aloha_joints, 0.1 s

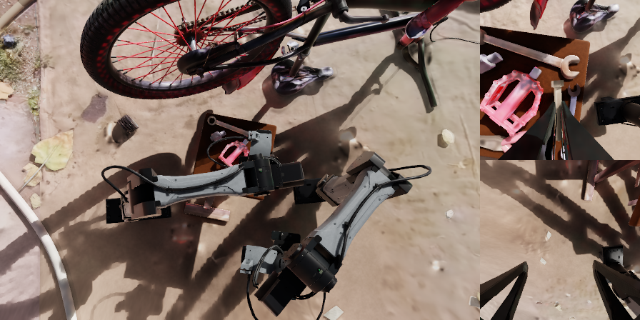R joints 131 86 94 -88 0 54, -181 -100 348, -13 14 -98, 96 -21 -16, 97. L joints -87 114 106 -77 -26 -78, 97 -83 269, 44 -5 -90, -13 -99 0, 9. Camera -46 -21 1158, 16 -2 -99, -10 -100 0
[-1.511, 1.990, 1.851, -1.344, -0.454, -1.364, 0.10, 2.286, 1.493, 1.646, -1.535, -0.002, 0.941, 0.99]

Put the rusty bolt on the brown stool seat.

[-1.515, 1.987, 1.815, -1.316, -0.478, -1.368, 0.00, 2.286, 1.493, 1.646, -1.535, -0.002, 0.941, 1.00]
